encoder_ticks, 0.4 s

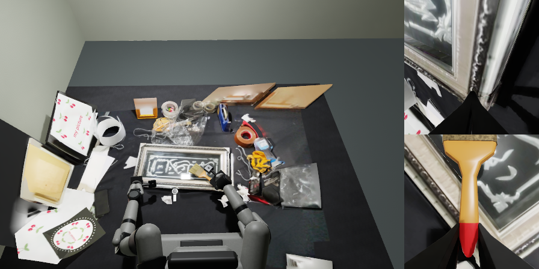R joints -10 13 -26 -89 -24 58 -43, 502 -86 74, 25 27 -93, 74 -68 1, 20. L joints -6 31 -10 -72 -60 6 -33, 525 376 41, 55 15 -83, -83 -4 -56, 0. Camera -85 10 1462, 56 -2 -83, -3 -100 1
1936,2194,1747,1037,1780,2706,1561,20,1983,2401,1932,1224,1360,2119,1673,0

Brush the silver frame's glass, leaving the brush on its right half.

1934,2263,1778,1020,1795,2704,1524,0,1983,2400,1928,1235,1361,2113,1660,0
